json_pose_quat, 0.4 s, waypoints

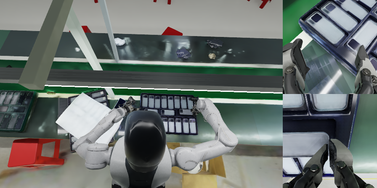R 375 -494 91, 0 0 -100, -2 -100 0, 1. L 414 46 148, 55 -68 -49, -75 -66 7, 79. Camera 54 9 1323, 37 0 -93, 3 -100 1
{"right": {"position": [0.375, -0.494, 0.091], "rotation": [0.002, 1.000, -0.009, 0.000], "gripper": 0.001}, "left": {"position": [0.414, 0.046, 0.148], "rotation": [0.235, 0.793, -0.339, 0.448], "gripper": 0.079}}

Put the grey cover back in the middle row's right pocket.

{"right": {"position": [0.373, -0.495, 0.083], "rotation": [0.002, 1.000, -0.009, -0.001], "gripper": 0.000}, "left": {"position": [0.414, 0.047, 0.148], "rotation": [0.236, 0.793, -0.338, 0.449], "gripper": 0.080}}
